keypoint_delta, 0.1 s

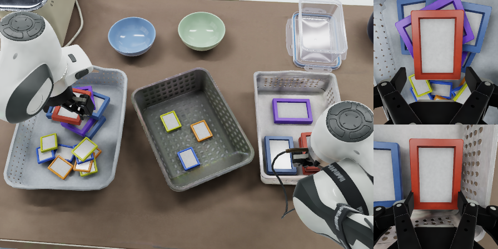R 311 823 348, 20 96 22, 98 -20 -2, 66. L -302 781 463, -11 99 11, 98 12 -18, 87. Camera 858, -1 88 48, 100 1 0

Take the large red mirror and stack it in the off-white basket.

R500509497512497504482504504 L500512504507500504498501504
